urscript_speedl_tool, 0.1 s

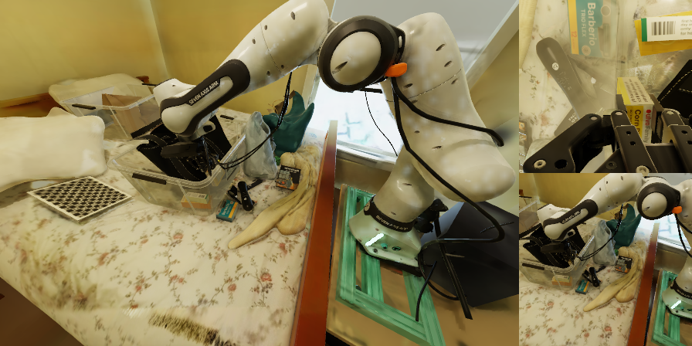R -172 442 528, 29 96 -2, -93 29 22, 25. Camera 596, 5 63 78, 100 -7 0

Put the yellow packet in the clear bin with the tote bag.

speedl(in_tool([0.002, 0.004, 0.103, 0.02, 0.00, 0.04]), a=5)
rq_move(255)
